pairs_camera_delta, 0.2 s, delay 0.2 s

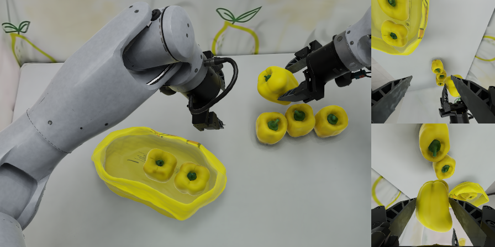R 212 -82 789, -60 35 72, -18 82 -54, 61. L 77 -33 706, 46 36 81, 9 -93 36, 81. Camera 833, 0 -43 -90

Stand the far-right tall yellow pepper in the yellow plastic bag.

R: position x=-47 y=+13 z=-34 rotation rx=+8.3 ry=-16.5 rz=-5.7 grip=-19 | L: position x=+30 y=-58 z=-10 rotation rx=-4.7 ry=+9.9 rz=-12.9 grip=+1
